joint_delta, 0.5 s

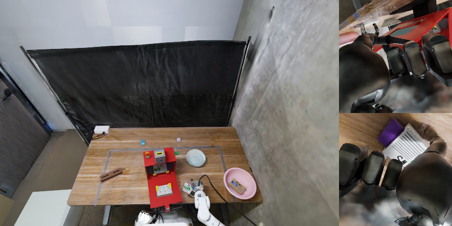R joints -77 -47 -24 -136 -69 -49 41, 381 -217 13, 6 20 -98, -91 41 3, 85, tips -8 -110 247, -8 -211 247, 13 -140 144, 30 -147 140, 45 -146 122. L joints 110 22 7 -110 91 -20 55, 223 47 73, 53 -66 -53, 72 3 69, 13, tips -36 147 235, -37 168 234, -17 145 148, 0 151 137, 18 158 128. Camera -85 -9 1340, 71 -4 -71, -5 -100 1

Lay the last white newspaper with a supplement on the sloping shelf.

R502500498501498500500437t504489500i504511500 L499498499500500503500487t500500500i500500500r500500500l500500500
